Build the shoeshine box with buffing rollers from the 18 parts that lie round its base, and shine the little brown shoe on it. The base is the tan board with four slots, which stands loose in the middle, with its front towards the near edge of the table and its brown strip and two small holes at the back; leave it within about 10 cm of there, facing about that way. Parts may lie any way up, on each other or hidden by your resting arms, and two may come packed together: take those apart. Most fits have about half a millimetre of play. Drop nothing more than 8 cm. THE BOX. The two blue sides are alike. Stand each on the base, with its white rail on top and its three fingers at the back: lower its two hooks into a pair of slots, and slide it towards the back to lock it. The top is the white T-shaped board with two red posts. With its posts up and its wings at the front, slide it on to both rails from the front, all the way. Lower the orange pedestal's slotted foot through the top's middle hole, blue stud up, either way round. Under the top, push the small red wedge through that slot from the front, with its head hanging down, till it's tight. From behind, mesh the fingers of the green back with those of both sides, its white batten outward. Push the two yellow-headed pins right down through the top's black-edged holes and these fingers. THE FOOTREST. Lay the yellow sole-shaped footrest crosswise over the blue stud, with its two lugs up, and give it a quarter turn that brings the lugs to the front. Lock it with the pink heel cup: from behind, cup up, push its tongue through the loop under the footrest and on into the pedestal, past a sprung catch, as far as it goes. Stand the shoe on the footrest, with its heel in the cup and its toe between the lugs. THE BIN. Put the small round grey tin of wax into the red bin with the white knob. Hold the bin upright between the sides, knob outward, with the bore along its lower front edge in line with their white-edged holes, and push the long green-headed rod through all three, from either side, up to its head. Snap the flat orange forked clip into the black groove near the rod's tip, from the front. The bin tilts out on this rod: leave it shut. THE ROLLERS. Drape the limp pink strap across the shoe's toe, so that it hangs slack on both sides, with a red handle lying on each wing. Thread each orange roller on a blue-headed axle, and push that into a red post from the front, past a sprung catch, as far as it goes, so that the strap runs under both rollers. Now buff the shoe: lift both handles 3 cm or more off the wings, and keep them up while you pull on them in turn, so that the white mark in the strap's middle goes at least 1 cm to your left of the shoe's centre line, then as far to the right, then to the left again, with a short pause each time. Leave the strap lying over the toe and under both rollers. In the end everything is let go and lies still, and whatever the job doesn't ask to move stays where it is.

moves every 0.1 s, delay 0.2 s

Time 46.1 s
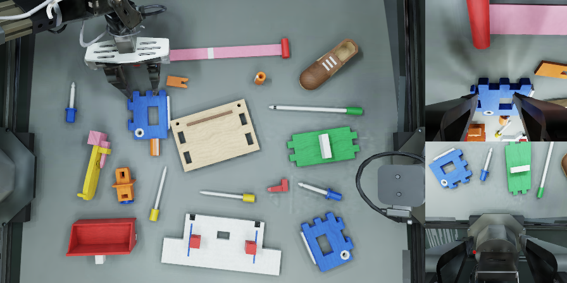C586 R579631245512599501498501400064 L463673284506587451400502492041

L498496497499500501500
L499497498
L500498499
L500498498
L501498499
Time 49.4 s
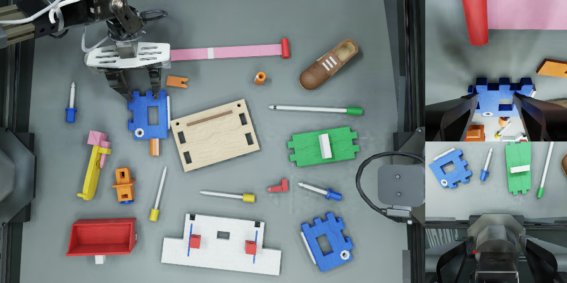C586 R579631245512599501498501400064 L464675282507586450400503491041

L500508496499501501500
L499508497499500501460
L499509496499500501460
L498509496499501502473
L495509497499501502493
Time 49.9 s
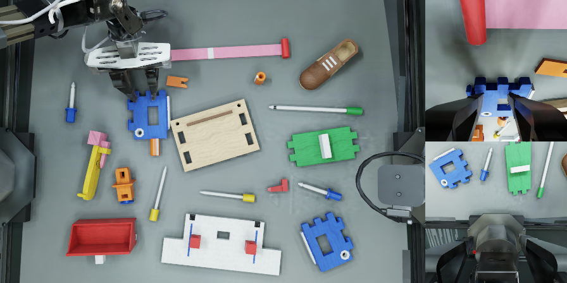C586 R579631245512599501498501400064 L464674282508586450401504491018

L494509497499502503500
L494509497499502503500
L494509497499501503500
L495509497
L494509496499501503500
L494499497499501503500
L494489497499501503500
L496482497
L499478499
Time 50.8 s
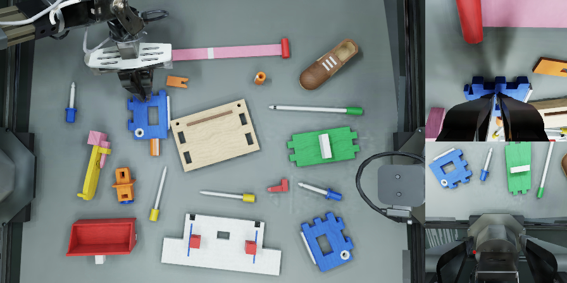C586 R579631245512599501498501400064 L464674282507586450400503491000

L501485500
L501492500
L500497499
L499497499499501500500
L500498499
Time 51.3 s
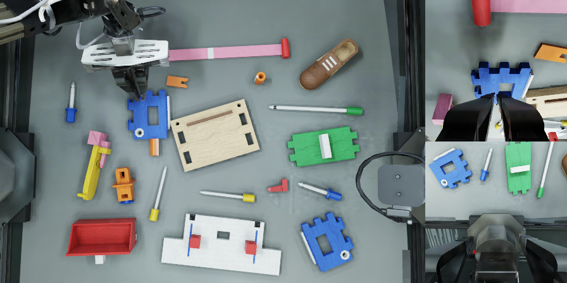C586 R579631245512599501498501400064 L463668281506586450400502491000

hold
hold
hold
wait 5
L499500500
L499501498
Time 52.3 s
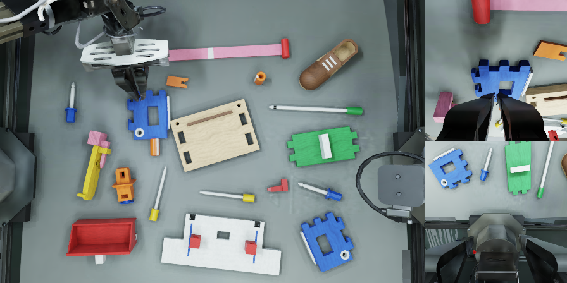C586 R579631245512599501498501400064 L463668281506586449400502492000

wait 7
L509495499500500501540
L519491499500501501540
L530494498500501500531
L535499496500501500511
L524510494
L512518492
L503515497
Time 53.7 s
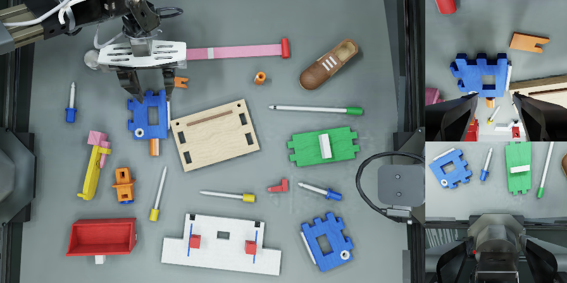C586 R579631245512599501498501400064 L472666279504586449400502494041

L500508499
L500502502
L501499504
L501499504
L502499504
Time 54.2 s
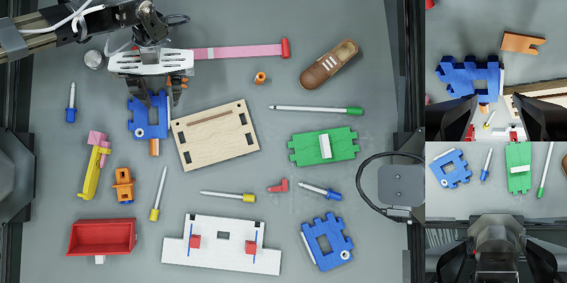C586 R579631245512599501498501400064 L474670277504586449400502494041

L501500504
L502499505
L502499505
L501500504
L501500505
L501500505
L501500504
L501500504
L501501504
L501500504
L501501503
L501500504
L501500504
L501499504
L501500504
L501500504
L501500503
L501500503
L501500503
L501500503
L501500503
L501500504
L501500504
L501509499
L501519495
L500522492
L500521490
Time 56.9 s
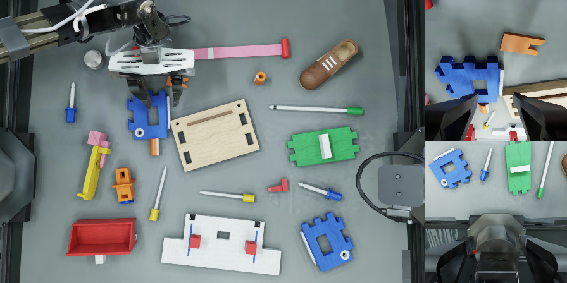C586 R579631245512599501498501400064 L474671278505586449400502494041

L500518490
L499516490
L498511493
L497507496
L498503499
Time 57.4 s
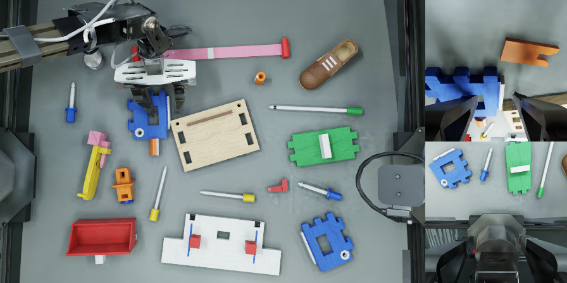C586 R579631245512599501498501400064 L475677274506586449400503493041

L500501500501500501500
L499502500501500501460
L499502500501500501460
L499503500500500501473
L499502499500500501477
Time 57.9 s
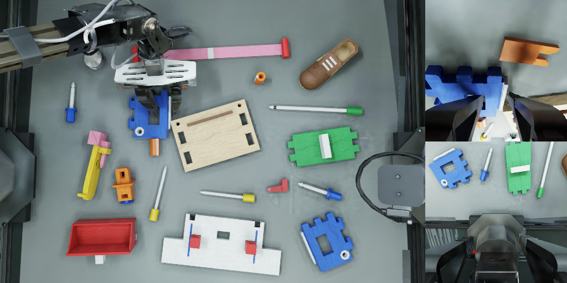C586 R579631245512599501498501400064 L475677275506586449400503494026

L499502499500500501477
L499502499500500501477
L499502499
L499502499
L500491500
L501479501501500500490
L501473502
L504469503
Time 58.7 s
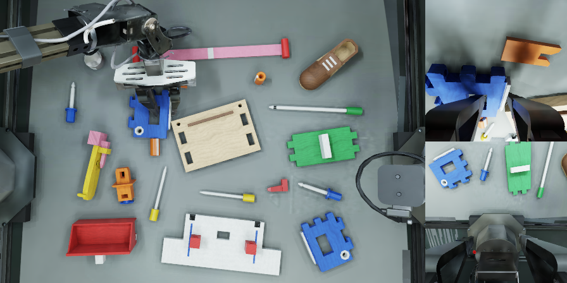C586 R579631245512599501498501400064 L474677274504586449400501494024

L504477502
L504486501
L502493501
L502495501500499499490
L502495501
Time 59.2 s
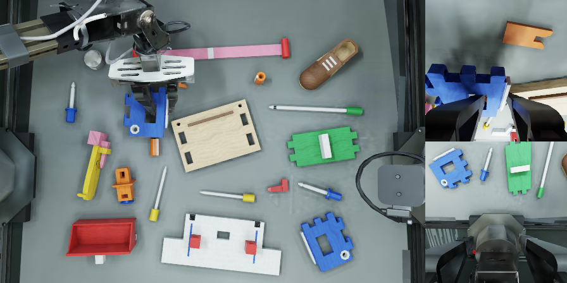C586 R579631245512599501498501400064 L474671275504586449400501494024

L502495500
L502495500
L503495500
L502496501
L502495501
L502496501
L502496501
L502496501
L502496501
L502496500
L502495501
L502495501
L501496501
L502495501
L502496501
L502496501
L502496501
L502495501
L502495501
L502496501
L502496501
L502496501
L501497501
L501497501
L503489498508500496490
L504481494516500492490
L505475491525500486490
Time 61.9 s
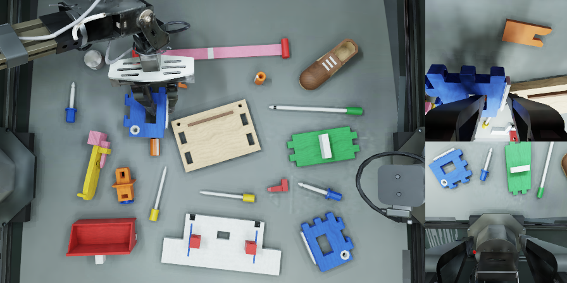C586 R579631245512599501498501400064 L474670275505587450400502493024

L506473489531501482490
L506474491533501477490
L506476492532501474490
L506479493530502471490
L506482492528503470490
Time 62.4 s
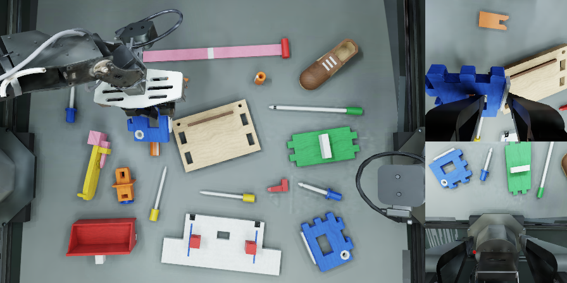C586 R579631245512599501498501400064 L478657270533594491406534501024

L505486491523505469490
L506489490520506468490
L503495495516503473490
L502500498509501482490
L501503496503505491490
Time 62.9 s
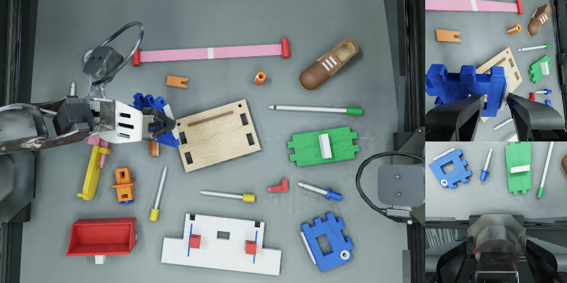C586 R579631245512599501498501400064 L480649266570569515429567520024

L502503494503509486490
L502503491504512480490
L502503489502513476490
L502503487495512476490
L502503487489511477490
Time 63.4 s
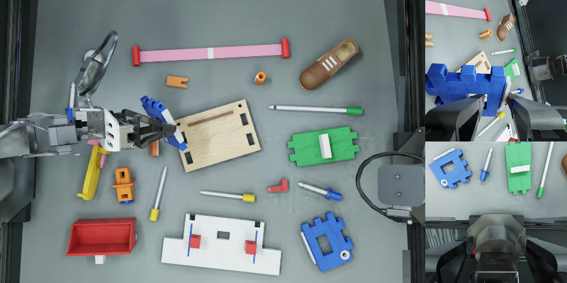C586 R579631245512599501498501400064 L482646263588545513453584527024

L503503488484513477490
L505502487480515477490
L503507487477515479490
L503511487476516480490
L502519491483511487490
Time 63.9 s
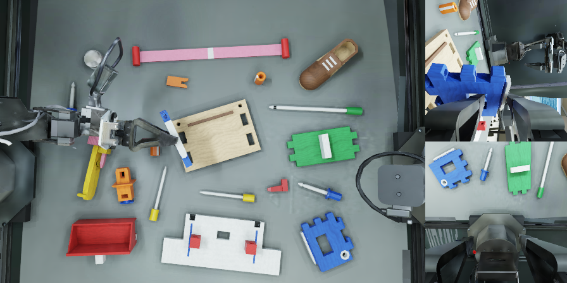C586 R579631245512599501498501400064 L484644258599510489491599511024

L499524495490506492490
L498518498496503497490
L498511500
L497507502
L497506502500499501490
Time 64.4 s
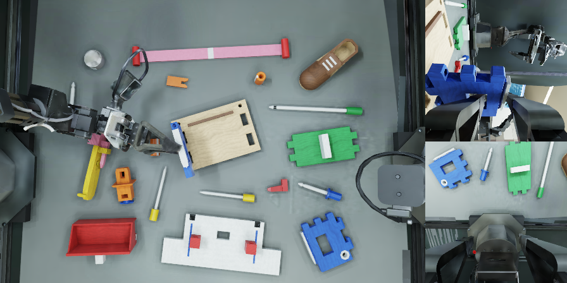C586 R579631245512599501498501400064 L485650254597492476506599491024

L497505502
L497505502
L497504501
L497504502
L497504501
L497504501
L497504501
L497504501
L497504501
L497504501
L498503501
L498502500
L498503499
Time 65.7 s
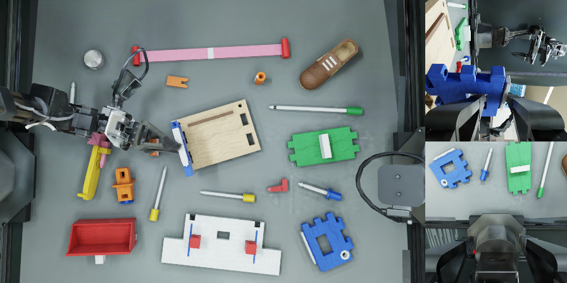C586 R579631245512599501498501400064 L485651255597492477506599491024

L498502499
L498502499
L498501499
L498501499
L498502499
L499502499
L498501499
L498501499
L498501499
L498502499
L498501499
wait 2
L500503503500499500490
L501505506
L502504505
L502501504
L502500500
L502499499
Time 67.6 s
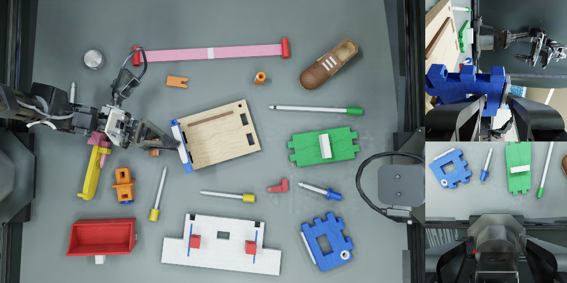C586 R579631245512599501498501400064 L484652256597493478506599491024

L502499499
L502499498
L502499498
L502499498
L502499498
L502499498
L502499498
L501499498
L501499498
L502499497
L502499498
L502499497
L502499499
L501499498
L502499498
L501499497
L502499498
L502499497
L501499497
L501499498
L502499498
L502499498
L502499497
L501499497
L502499498
L503501497502502499490
L505503495502503498490
L504504495502503499490
L503503497
L503503497
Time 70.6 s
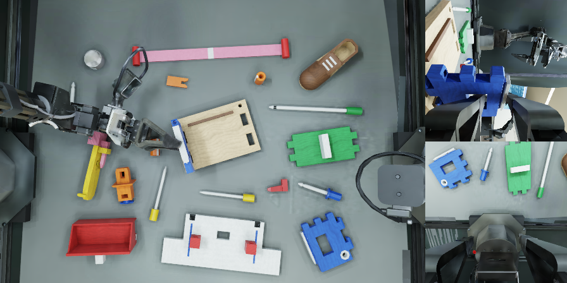C586 R579631245512599501498501400064 L485653256597492477506600492023

L503505497
L502506498
L502507497
L503504497
L502503498
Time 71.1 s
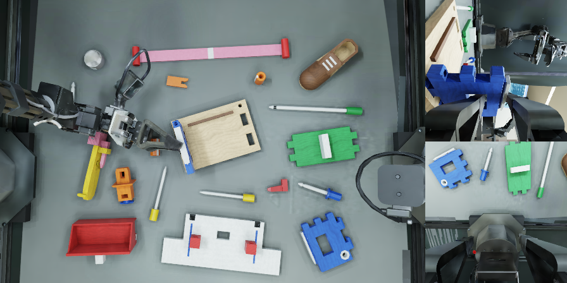C586 R579631245512599501498501400064 L485656256597493476506600493023

L502503497
L503503498
L503503498
L500500500
L500500500500500500490
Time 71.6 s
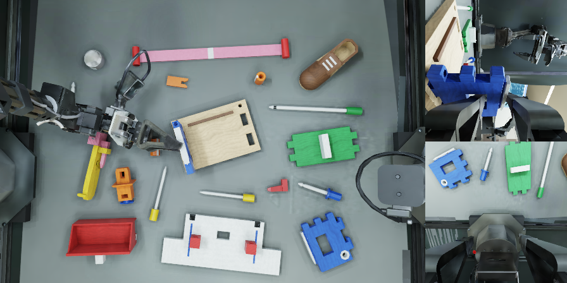C586 R579631245512599501498501400064 L485656256597491476507600493023

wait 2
L500506500499500502490
L500512500499500504490
L500510502499500503490
L501509505
L500509507
L500508509
L500508511500498502490
L500509512501497503490
L499509514501496503490
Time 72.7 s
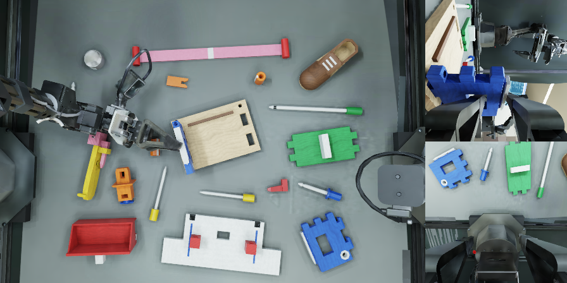C586 R579631245512599501498501400064 L484656256596491475507599493023

L499509515501496503490
L499510515501496503490
L500509515501496503490
L500508511500496502490
L500506509499497502490
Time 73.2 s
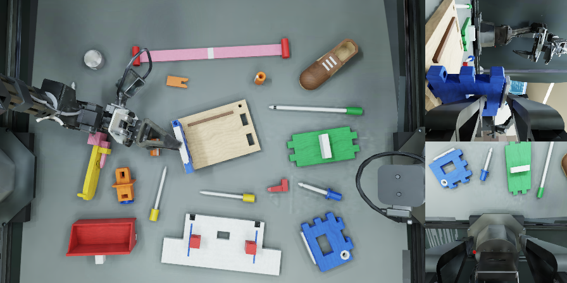C586 R579631245512599501498501400064 L484656256596491474507599493023

L501503507499498501490
L502499504499499500490
L500502505
L499504506499498501490
L499504506
L499505505499498502490
L499505506499498502490
L499504506
L499504506
L499505506499498502490
L499505506499498502490
L499505505
L499505505
L499505505
L499504506
L500509503499498503490
L500513501498498505490
L501511501499499504490
L502510500500500503490
L501510502500500503490
